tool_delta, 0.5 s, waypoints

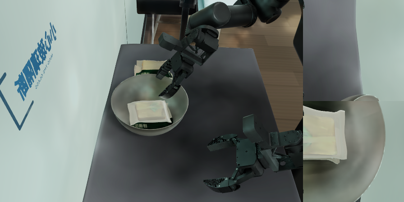R 33 716 742, -57 82 -5, -9 0 100, 95. L 148 677 396, -79 59 17, 21 1 98, 105. Camera 875, 0 73 69, 100 -1 0

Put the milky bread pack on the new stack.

R495467508501499499501
